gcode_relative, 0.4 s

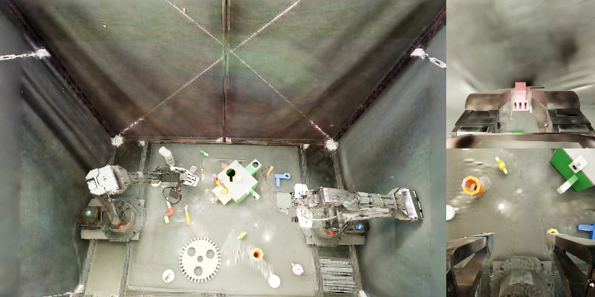R -2 -256 274, -1 29 -96, 100 0 -1, 57. L 238 174 14, 38 -15 -91, 38 93 0, 11. Camera -223 0 1250, 44 0 -90, 2 -100 1

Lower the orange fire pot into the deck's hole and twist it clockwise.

T1 G91 G1 X-28.6 Y22.1 Z-43.2 A-8.3 B4.6 C-11.9 S57.4
T2 G91 G1 X-3.7 Y-4.7 Z31.1 A-3.6 B0.2 C1.8 S0.0
